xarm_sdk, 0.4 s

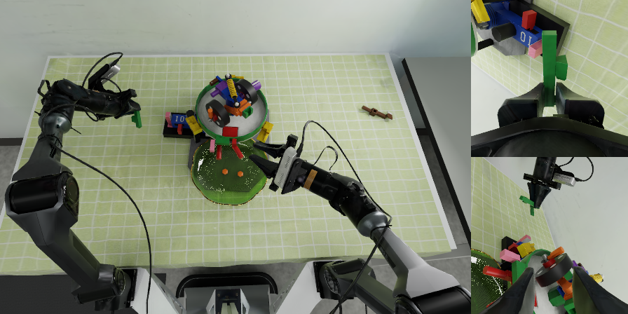R 281 -81 258, 56 81 -17, 58 -24 78, 28. L 483 262 154, 39 -46 -80, -18 81 -56, 11. Camera -3 1 868, 41 -4 -91, -4 -100 3
right.set_servo_cartesian([280.9, -80.6, 258.1, 102.2, -37.3, 137.8])
right.set_gripper_position(234)
left.set_servo_cartesian([483.4, 262.1, 153.8, -145.1, 13.5, -158.6])
left.set_gripper_position(96)

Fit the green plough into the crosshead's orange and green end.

right.set_servo_cartesian([278.5, -59.4, 255.4, 101.6, -28.6, 142.1])
right.set_gripper_position(232)
left.set_servo_cartesian([459.2, 222.1, 169.8, -149.2, 14.3, -160.2])
left.set_gripper_position(0)
